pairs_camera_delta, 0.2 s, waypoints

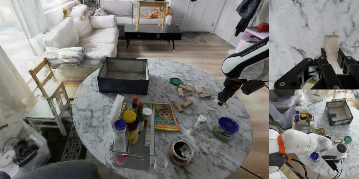R 493 74 806, -3 80 60, -87 28 -41, 25. Camera 597, 5 -78 -63

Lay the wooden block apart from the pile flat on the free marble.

position x=-24 y=+12 z=-20 rotation rx=+0.8 ry=+8.0 rz=+7.4 grip=-25
